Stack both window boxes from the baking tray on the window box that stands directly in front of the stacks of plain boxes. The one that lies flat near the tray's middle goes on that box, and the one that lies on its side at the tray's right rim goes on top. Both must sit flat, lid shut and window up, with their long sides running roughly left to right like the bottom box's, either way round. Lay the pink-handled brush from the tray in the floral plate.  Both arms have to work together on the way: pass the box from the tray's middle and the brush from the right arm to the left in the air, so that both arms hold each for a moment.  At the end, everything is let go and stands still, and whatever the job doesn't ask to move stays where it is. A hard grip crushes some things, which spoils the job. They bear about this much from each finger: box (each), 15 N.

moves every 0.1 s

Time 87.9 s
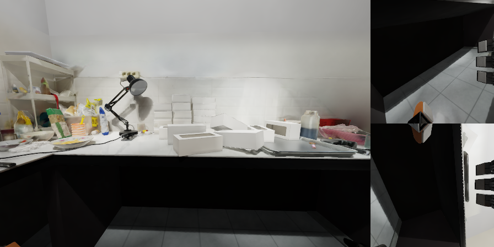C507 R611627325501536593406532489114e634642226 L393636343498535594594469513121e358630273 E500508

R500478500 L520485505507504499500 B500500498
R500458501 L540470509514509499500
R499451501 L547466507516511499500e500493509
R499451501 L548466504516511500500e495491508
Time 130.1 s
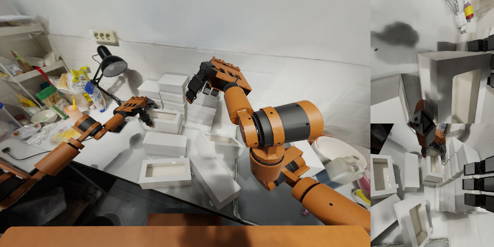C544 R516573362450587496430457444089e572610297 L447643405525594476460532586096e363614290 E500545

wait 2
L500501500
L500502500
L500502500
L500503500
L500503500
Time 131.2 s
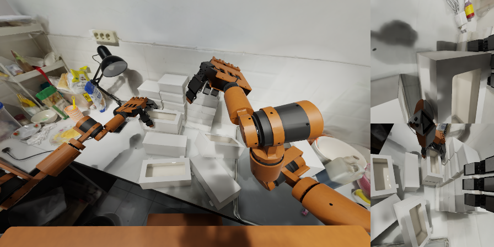C544 R516573362450587496430457444089e572610297 L447645405525594477461532586096e364614290 E500545

L500500500
L500500500
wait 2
L500500500500500500520
L500500500500500500520
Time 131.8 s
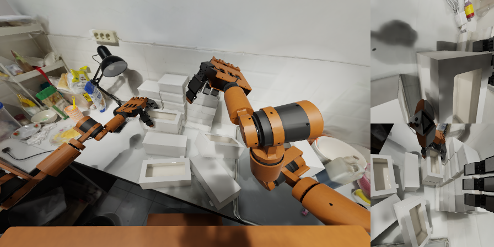C544 R516573362450587496430457444089e572610297 L447645405525594477461532586112e364615290 E500545

L500500500500500500505
hold
hold
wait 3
L500489501492500501500
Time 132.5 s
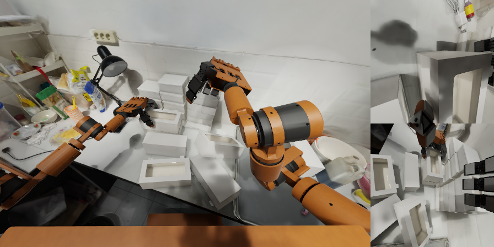C544 R516573362450587496430457443089e572610297 L448645405524593474461534585114e364612291 E500545

L500479501484500503500
L500475505490500502500
L501473509
L501462504
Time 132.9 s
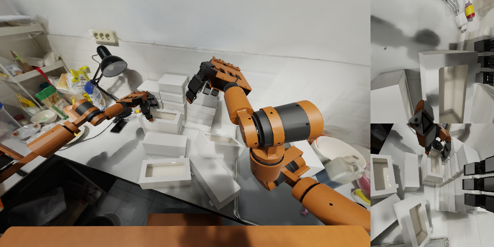C544 R516573362450587496430457444089e572610297 L448636407522591464460542581114e360598301 E500545

L499448500502501501500
L494445492510504503500
L488451484515506505500
L483459478517506506500
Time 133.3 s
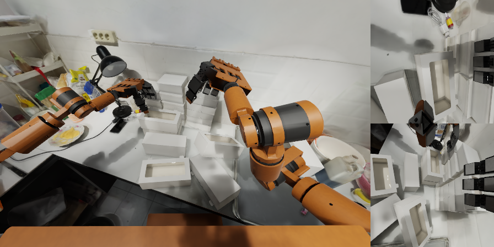C544 R516573362450587496430457444089e572610297 L445613402516596477464527589114e352589299 E500545

L482462476517506506500e471498474
L485475481512505505500
L490485488507503503500
L496493494503501501500
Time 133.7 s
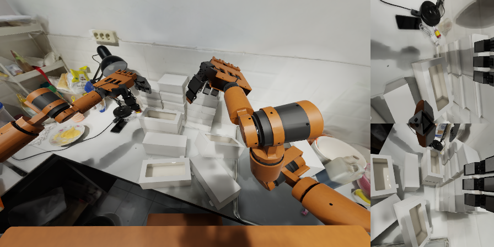C544 R516573362450587496430457443089e572610297 L440603396509599492468511594114e343588292 E500545

L499498498
L500500500
hold
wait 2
R509509506498503499500e504502500
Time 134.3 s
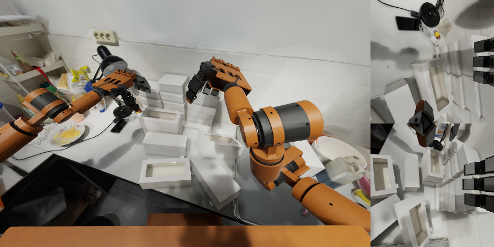C544 R516573363450587496429457444089e573611297 L440603396509599492468510594114e343588291 E500545

R536534522493513497500e514507501
R574565537486526493500e528513502
R614589539482539489500e540517501
R646598526481548486500e550520498
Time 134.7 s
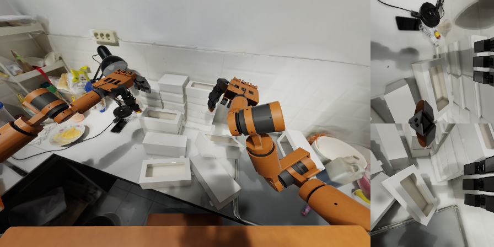C544 R552602375459591498410459489090e585616297 L440603396509599492468510594114e343588291 E500545

R593558510489529491500e532512498
R602552494491532490500e535512495
R648565476490547484500e550516490
R601543477492532488500e534511492
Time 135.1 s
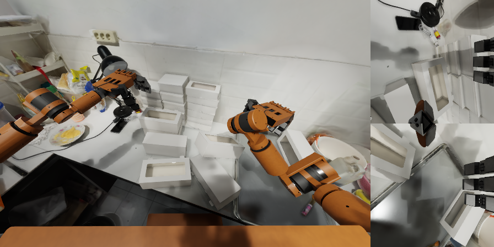C544 R602627370475597501414477545090e602622294 L440603396509599492468510594114e343588291 E500545

R594529466495531487500e533508491
R620529446497541482500e545510485
R621523434497542479500e548509482
R586510445499530482500e536505485
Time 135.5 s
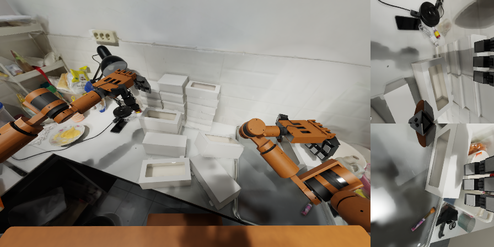C545 R642635349500600503442497582089e616622289 L436601391510599493465510593114e342586284 E500545

R549503465500517489500e522503490
R518500486500507495500e508501496
R503500497
hold
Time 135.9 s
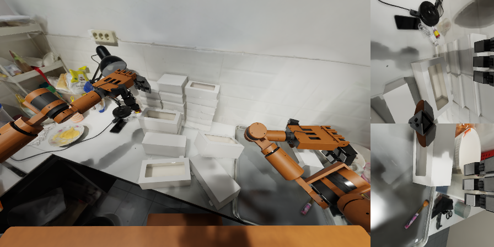C545 R650635343508600503451501587089e620623287 L435601391510599493465510593114e342586283 E500545

hold
hold
R504504501
R508509501
R509511500500499501500
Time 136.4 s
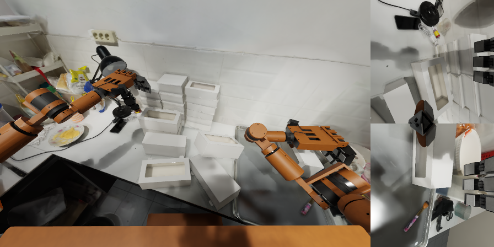C545 R652637344508600504451501587089e621624286 L435601391510599493465510593114e342586283 E500545

R509512500e497508490
R510512500e495508491
R507509500
R503510500
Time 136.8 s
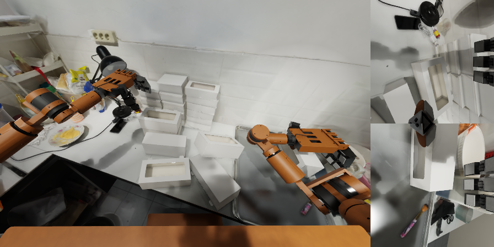C545 R655641344508600504450500587089e620626283 L435601391510599493465510593114e342586283 E500545

R500513500
R500515499
R500514499
R500514499e491505495
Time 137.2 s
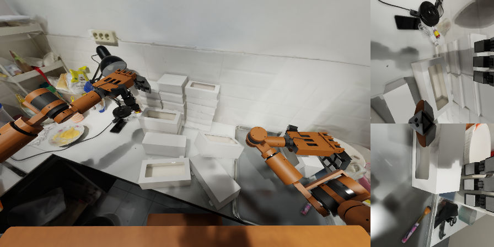C545 R656647344508600504450500587089e619627282 L435601391510599493465510593114e342586283 E500545

R500514500e490505495
R499515500
R499510500
R500504499500500500494
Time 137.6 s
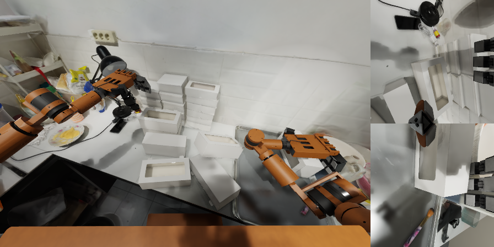C545 R655652344508600504450500587086e616629281 L435601391510599493465510593114e342586283 E500545

R500500500500500500494
hold
hold
hold
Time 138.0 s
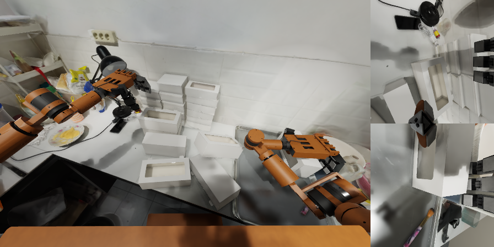C545 R655652344508600504450500587083e617629280 L435601391510599493465510593114e342586283 E500545

hold
hold
R503500499500495500494
R505500499500490500494
R504501498500494500490
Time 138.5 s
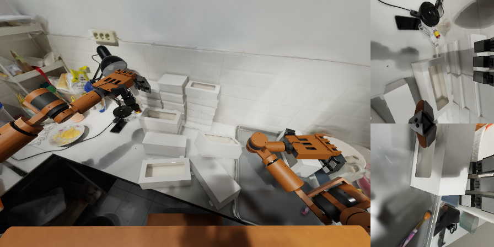C545 R656652344507600505444500583072e620630277 L436601391510599493465510593114e342586283 E500545

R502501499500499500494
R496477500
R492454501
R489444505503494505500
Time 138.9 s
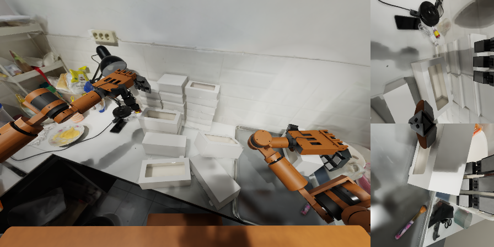C545 R654640344505600504442500581070e622629279 L435601391510599493465510593114e342586283 E500545

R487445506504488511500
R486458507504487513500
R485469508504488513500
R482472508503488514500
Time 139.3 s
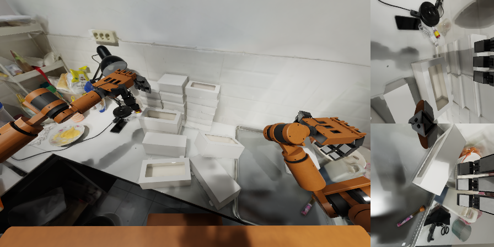C545 R648625346488599507431486571070e626626281 L435601391510599493465510593114e342586283 E500545

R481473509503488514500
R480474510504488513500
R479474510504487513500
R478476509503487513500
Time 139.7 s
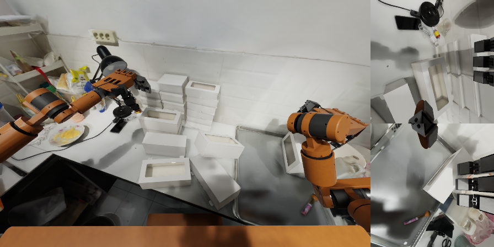C545 R639612350465593506423467554070e625621287 L435601391510599493465510593114e342586283 E500545

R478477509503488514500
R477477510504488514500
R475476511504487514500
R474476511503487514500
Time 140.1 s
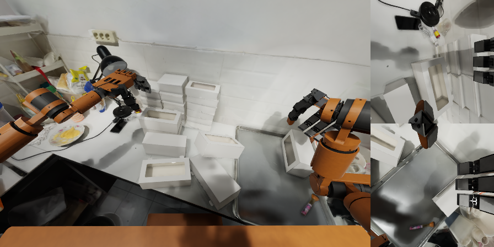C545 R629602355446584502423449538070e622615293 L435601391510599493465510593114e342586283 E500545

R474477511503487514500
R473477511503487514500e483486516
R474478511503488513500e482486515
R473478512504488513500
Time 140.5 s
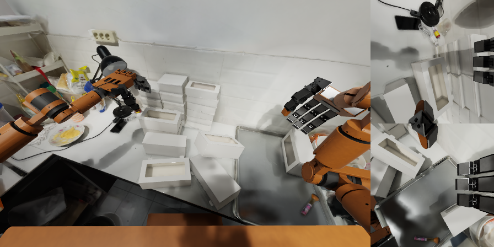C545 R618593359430571494429433522070e616609300 L435601391510599493465510593114e342586283 E500545

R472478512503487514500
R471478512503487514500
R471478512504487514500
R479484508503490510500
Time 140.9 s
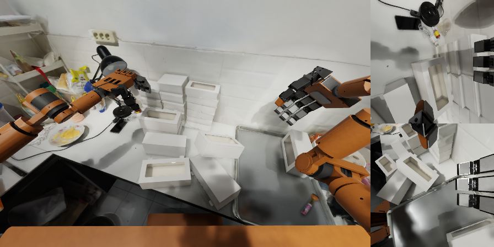C545 R606585363420557483441419506070e611604305 L435601391510599493465510593114e342586283 E500545

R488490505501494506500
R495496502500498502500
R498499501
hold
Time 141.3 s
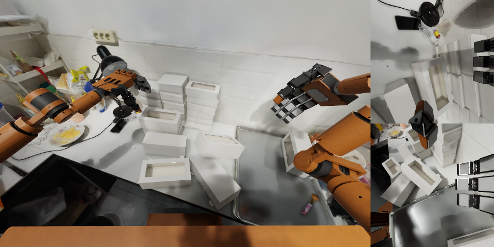C545 R604583364418554480444417504070e609602306 L435601391510599493465510593114e342586283 E500545

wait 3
R500500500500500500521
R500500500500500501521
R500500500500500501505
hold
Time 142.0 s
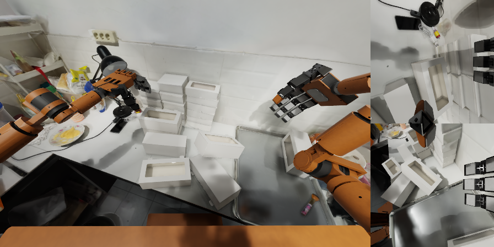C545 R604583364418554480444417504089e609602306 L435601391510599493465510593114e342586283 E500545

hold
hold
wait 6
R500504501498501499500e500500500
R500517505492505498500e500500501
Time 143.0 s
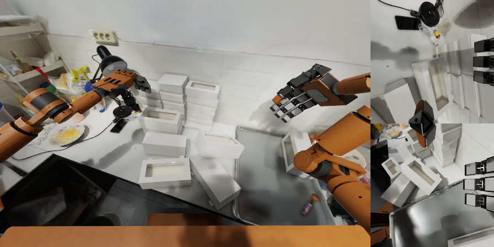C545 R604585365418554481444418507090e609602306 L435601391510599493465510593114e342586283 E500545

R502534508484511497500e500500501
R508547508478516494500e501500501
R518556505475522489500e502500502
R529559500475528483500e502500501
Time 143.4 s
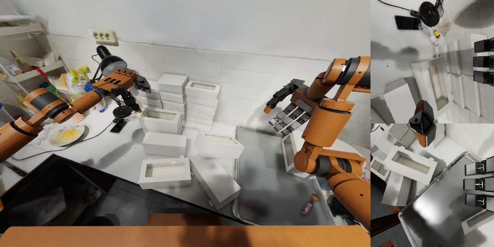C545 R609606368420558485443433548090e609602306 L435601391510599493465510593114e342586283 E500545

R542554492478531477500e503501501
R550541486482531473500e504501501
R555528482486530470500e504500501
R552514481491525472500e504500501
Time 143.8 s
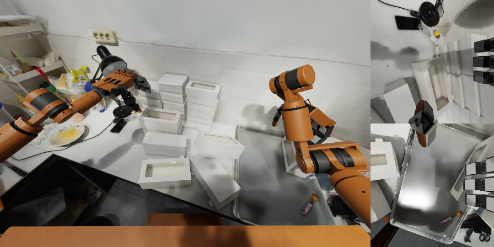C545 R630622363445583500454470584090e611602307 L435601391510599493465510593114e342586283 E500545

R542505483494519477500e504500500
R525500489497512485500e503499501
R509499496499504494500e501500500
R502499499
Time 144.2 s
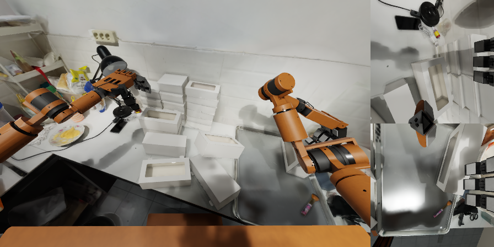C545 R639622359461592503463481591090e612602307 L435601391510599493465510593114e342586283 E500545

hold
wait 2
R507513493499504493500e497509495
R522534477496512474500e489527484
R531541463494513459500e483539474
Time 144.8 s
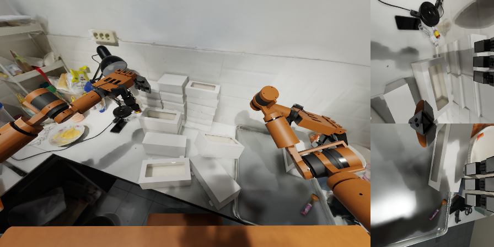C545 R644628356478597505468488594090e610607304 L435601391510599493465510593114e342586283 E500545

R522524470496506466500e487531477
R508509486498502484500e494514489
R501502497500501497500
hold
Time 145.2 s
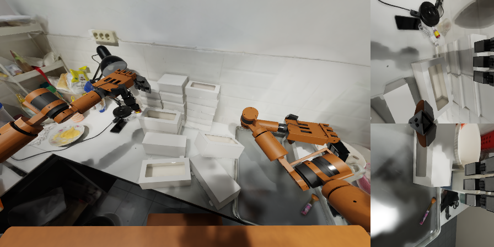C545 R649635347509600502473501596090e607615298 L435601391510599493465510593114e342586283 E500545

hold
hold
R503504499
R507509498499499500500
R508512497
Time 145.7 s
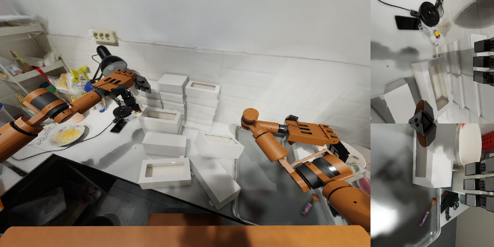C545 R651637347509600502472501596090e607616297 L435601391510599493465510593114e342586283 E500545

R509512497e495508492
R509511498e493508492
R508511497
R504507498
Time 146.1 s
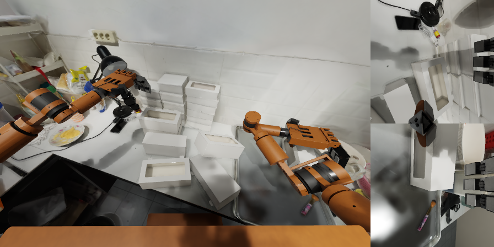C545 R654641346509600502472501596090e606618295 L435601391510599493465510593114e342586283 E500545

R501507499
R500509500
R500510500
R500509500
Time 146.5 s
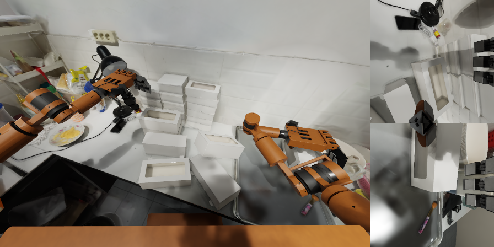C545 R655645346509600502472501596090e605619295 L435601391510599493465510593114e342586283 E500545

R500508500e491503497
R500507500e490503497
R499506500
R499506500
